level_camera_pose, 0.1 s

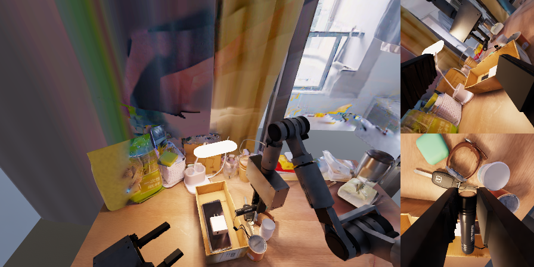R 198 562 390, 2 100 -2, 29 -2 -96, 21. L -76 515 250, 78 -5 62, 40 79 -45, 72. Base. Camera 688, 0 57 82, 100 0 0
R549641347502600498529498404021 L481629313578495562540579455072 B500500500

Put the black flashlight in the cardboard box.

R538640340501600499523499403018
